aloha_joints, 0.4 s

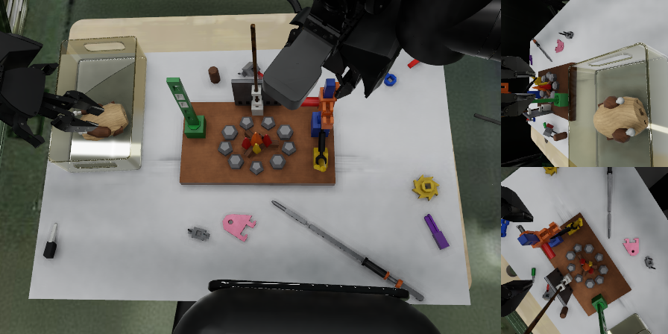R joints -106 -35 101 -102 -18 10 79, 444 -51 251, 1 10 -99, 57 82 9, 72. L joints 41 124 0 -92 -109 27 59, 416 314 172, -3 -71 -70, 100 -3 -1, 21. Camera 137 8 821, 29 6 -96, 1 -100 -6
[0.717, 2.168, 0.004, -1.604, -1.906, 0.464, 1.026, 0.20, -1.853, -0.604, 1.767, -1.789, -0.317, 0.174, 1.377, 0.69]

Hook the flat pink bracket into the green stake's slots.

[0.714, 2.168, 0.003, -1.604, -1.906, 0.464, 1.027, 0.21, -1.782, -0.465, 1.833, -2.036, -0.290, 0.498, 1.219, 0.69]
